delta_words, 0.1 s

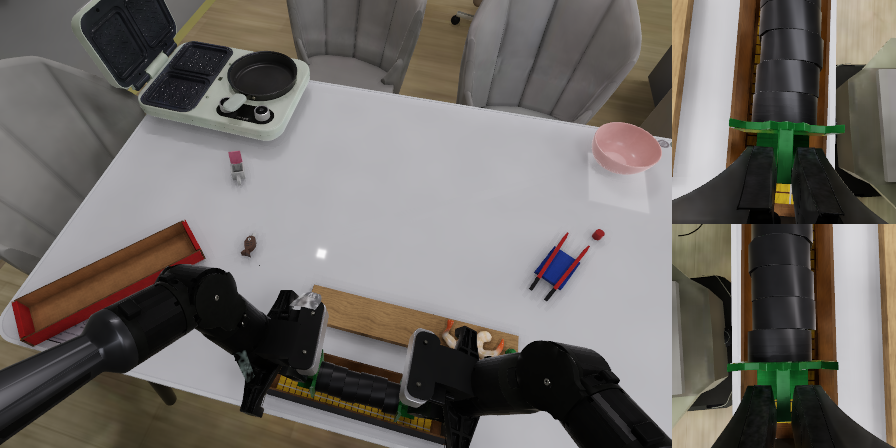R 111 583 110, -44 89 10, 25 2 97, 7. L -50 578 153, 44 89 -12, -26 0 -97, 7. Camera 695, 0 83 55, 100 0 0

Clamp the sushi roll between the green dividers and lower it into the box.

R left 4 down 11 away 6 tipaway 1 cw 1 tipleft 1 close 7 L right 3 down 13 away 1 tipright 1 close 7
